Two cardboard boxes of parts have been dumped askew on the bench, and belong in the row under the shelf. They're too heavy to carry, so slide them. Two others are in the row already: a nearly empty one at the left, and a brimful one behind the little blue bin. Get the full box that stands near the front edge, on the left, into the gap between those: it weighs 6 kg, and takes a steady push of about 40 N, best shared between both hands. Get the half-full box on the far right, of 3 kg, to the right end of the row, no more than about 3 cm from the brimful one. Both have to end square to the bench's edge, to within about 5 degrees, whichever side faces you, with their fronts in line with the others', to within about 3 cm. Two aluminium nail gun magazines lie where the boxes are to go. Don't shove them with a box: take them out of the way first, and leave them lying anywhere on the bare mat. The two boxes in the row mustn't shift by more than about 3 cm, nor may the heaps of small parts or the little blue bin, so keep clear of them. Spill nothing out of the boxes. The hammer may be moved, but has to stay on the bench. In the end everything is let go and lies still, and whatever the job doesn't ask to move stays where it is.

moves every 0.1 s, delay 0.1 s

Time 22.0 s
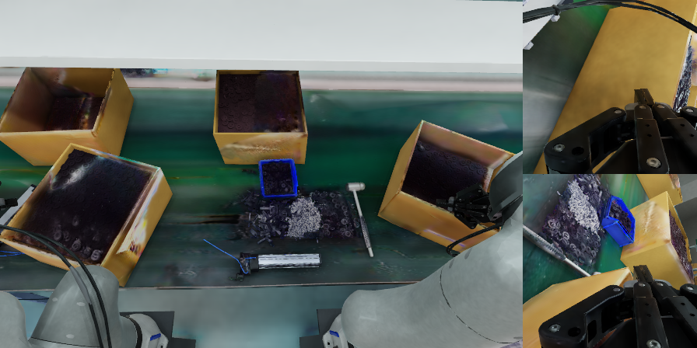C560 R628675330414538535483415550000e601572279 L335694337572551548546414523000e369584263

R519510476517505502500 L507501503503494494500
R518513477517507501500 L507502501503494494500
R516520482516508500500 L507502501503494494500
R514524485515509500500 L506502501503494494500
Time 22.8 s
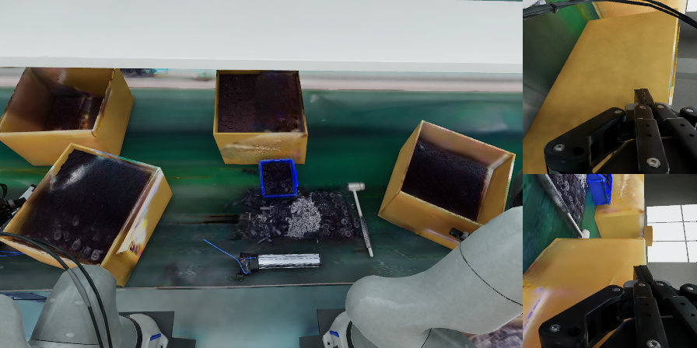C560 R640692318427516566492401515000e621586286 L340696338570534563527406520000e367586260

R502512508503506499500 L501500501501497497500
R500515507502506500500 L503501499502497497500
R499513505502505500500 L502501499502498498500
R501508505502503500500 L501501501501498498500
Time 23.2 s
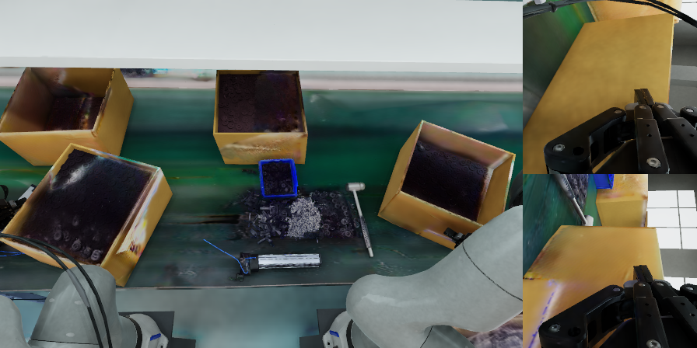C560 R640697321432514572492401511000e623589288 L340695338568530567523405519000e367586259

R501506505501503500500 L501501501501498498500
R500507504501503500500 L501502500501498497500
R499507505 L501501499501497497500
R499506505501502500500 L501501499502497498500
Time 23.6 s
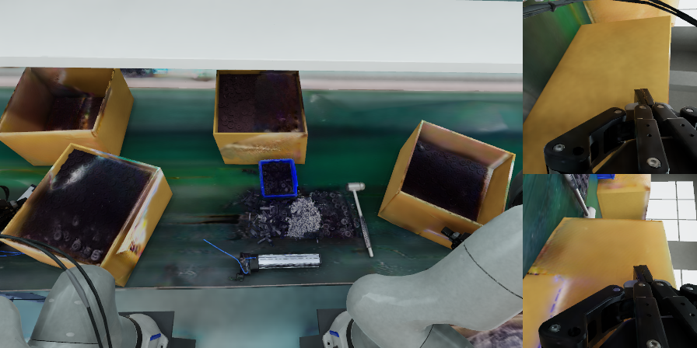C560 R640699322435513575492401510000e624590288 L340696339567526570518404519000e366587259

R500506505501503500500 L502501499501498498500
R500504502
R499502501
hold
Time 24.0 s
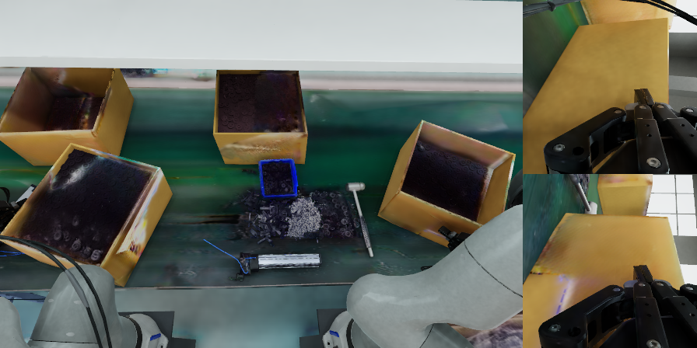C560 R640700323437512576492401509000e625591289 L341696338566525571517403518000e366587258

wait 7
R504500502 L502500497
R506499505 L506499495
R507499506 L510500495
R506500506 L511500497
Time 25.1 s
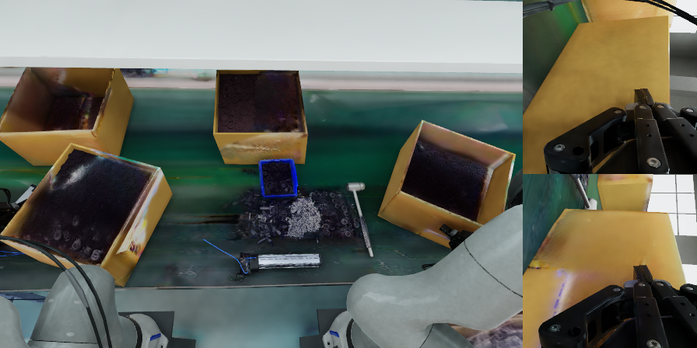C560 R642700326437512576492401510000e625591289 L343696337566524571516403518000e366586258

R505499505 L512502499
R504499505 L517503499
R504498505 L521503500
R504497507 L524501499
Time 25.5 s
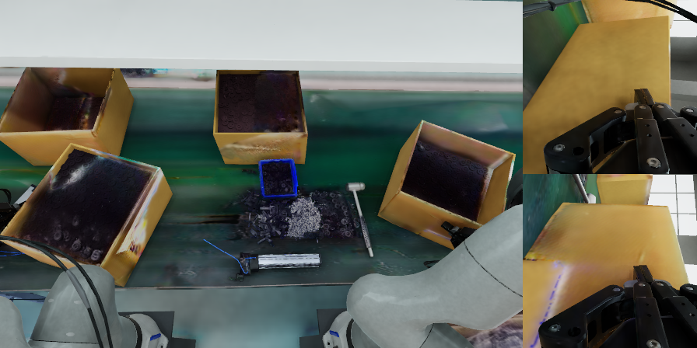C560 R643700327436512576492401510000e625591289 L343696337564525573517403519000e368585258

R506496511 L525499498500503499500
R507495514 L525497496501504498500
R510495517 L526495495501504498500
R512494519 L527494494501505498500
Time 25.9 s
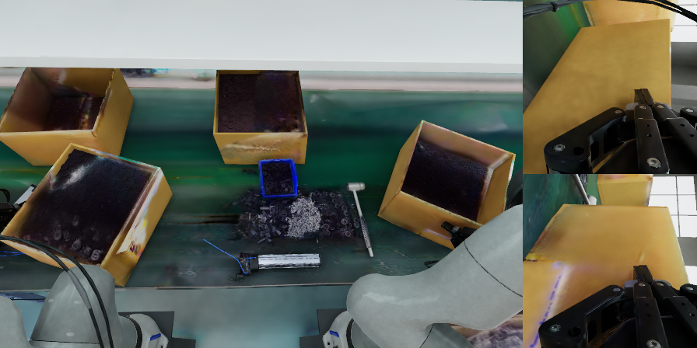C560 R643699327435513575493401511000e625591289 L343696337562526574518403519000e369584258

R514494519 L529494493501505497500
R516494522501501500500 L531494492501505497500
R514494522 L533494492501505496500
R513495521 L535495491501506496500
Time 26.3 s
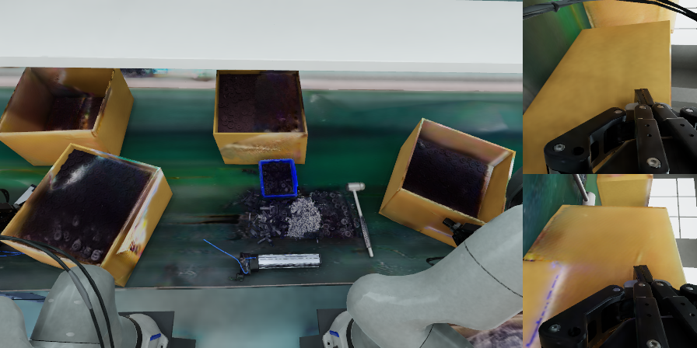C560 R645699329435513575493401511000e625591289 L343696337560527575518404520000e370583258

R515495523 L538495492501507496500e509493500
R514496521 L540496492501506497500
R517495524e500504506 L540496492501507497500e510492500
R519494527502501499500e500505507 L546496491501508497500e512490500
